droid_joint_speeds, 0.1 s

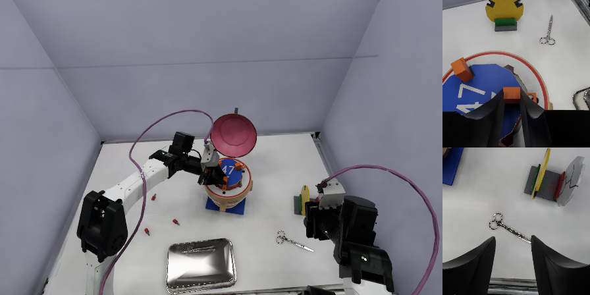R joints -16 41 51 -51 -15 -13, 215 -326 220, 76 6 -64, 8 -100 0, 45. L joints -28 123 105 -27 66 47, 387 -65 194, -19 -94 -27, -98 21 -5, 20. Camera -46 -53 878, 65 -1 -76, -4 -100 -2

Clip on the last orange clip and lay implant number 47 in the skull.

[0.00, 0.00, 0.00, 0.00, 0.00, 0.00, 0.48, 0.00, -0.04, -0.08, 0.11, 0.01, -0.02, 1.00]
